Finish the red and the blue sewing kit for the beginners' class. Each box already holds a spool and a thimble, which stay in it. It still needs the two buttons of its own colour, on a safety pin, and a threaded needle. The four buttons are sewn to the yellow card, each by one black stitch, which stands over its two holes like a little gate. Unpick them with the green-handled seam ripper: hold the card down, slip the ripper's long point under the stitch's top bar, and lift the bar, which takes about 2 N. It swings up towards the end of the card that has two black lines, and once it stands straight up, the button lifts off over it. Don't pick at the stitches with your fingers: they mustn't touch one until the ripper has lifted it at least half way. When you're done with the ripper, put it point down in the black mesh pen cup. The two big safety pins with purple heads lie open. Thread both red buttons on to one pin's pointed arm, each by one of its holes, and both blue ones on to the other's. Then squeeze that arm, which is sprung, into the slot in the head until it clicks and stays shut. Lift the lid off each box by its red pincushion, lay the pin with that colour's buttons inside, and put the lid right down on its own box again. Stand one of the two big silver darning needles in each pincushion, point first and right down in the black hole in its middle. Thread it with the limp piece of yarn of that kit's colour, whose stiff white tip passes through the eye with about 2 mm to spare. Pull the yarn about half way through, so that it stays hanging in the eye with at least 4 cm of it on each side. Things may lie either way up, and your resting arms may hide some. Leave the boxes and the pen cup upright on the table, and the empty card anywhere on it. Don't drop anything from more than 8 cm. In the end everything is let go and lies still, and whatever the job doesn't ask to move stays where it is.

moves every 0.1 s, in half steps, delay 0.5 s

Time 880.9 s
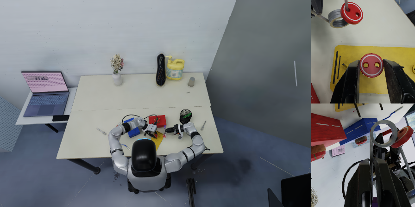C558 R512781369408538505481467407002e556739328 L495784362565570471458502409025e433735346

L528444490501462487490
L529450488499460491490
L522464489499474493490
L511478494500488496490
L505486504
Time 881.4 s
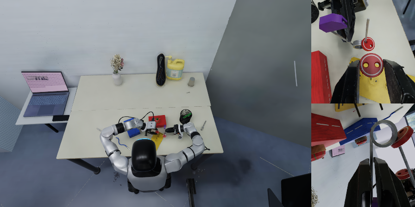C558 R512781369408538505481467407002e556739328 L497769361575565491484505401025e425726342

L505486504
L505486504
L505486504
L503490503
L501494503
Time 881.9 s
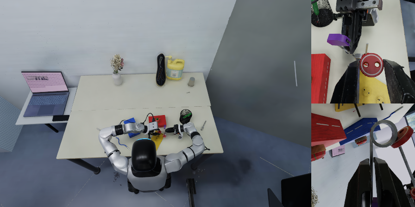C558 R512781369408538505481467407002e556739328 L502762359578562508507504400025e423724341

hold
hold
hold
L513500499
L524500499
